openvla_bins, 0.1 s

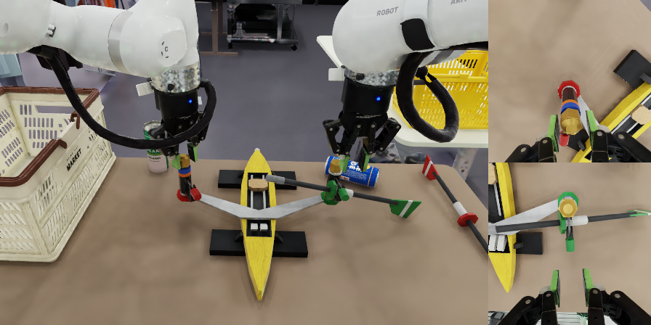R 205 2 700, -2 83 56, 100 -3 7, 33. L -129 -8 798, -1 83 56, 73 -38 57, 37. Camera 585, 2 -83 -56

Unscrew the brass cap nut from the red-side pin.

128 128 128 128 128 128 94 128 128 128 127 164 152 107
